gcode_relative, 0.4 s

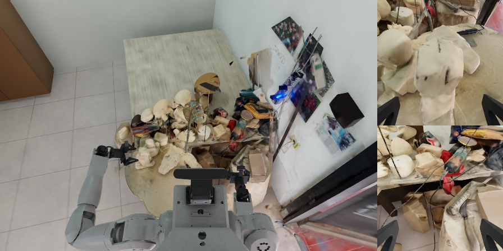R 438 -253 123, 92 -2 -40, -3 -100 -2, 89. L 514 386 169, 20 -82 -53, -95 -29 10, 89. Camera -142 28 1487, 56 2 -83, 1 -100 -1

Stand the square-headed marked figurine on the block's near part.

T1 G91 G1 X0.0 Y0.0 Z0.0 A0.0 B0.0 C0.0 S88.8
T2 G91 G1 X7.6 Y-33.5 Z-24.6 A-0.1 B-0.1 C0.0 S89.3
